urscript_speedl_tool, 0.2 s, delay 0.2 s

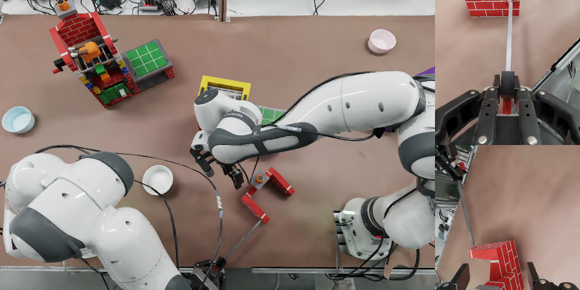R 55 901 182, 23 86 -45, -48 50 72, 73. L 13 1008 -98, 51 66 55, 72 3 -69, 19. Camera 1063, 0 95 32, 100 0 0

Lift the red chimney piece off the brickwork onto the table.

speedl(in_tool([0.000, 0.000, 0.000, 0.00, 0.00, 0.00]), a=5) # right
rq_move(44) # right
speedl(in_tool([-0.002, 0.002, 0.001, 0.00, 0.00, 0.00]), a=5) # left
rq_move(255) # left
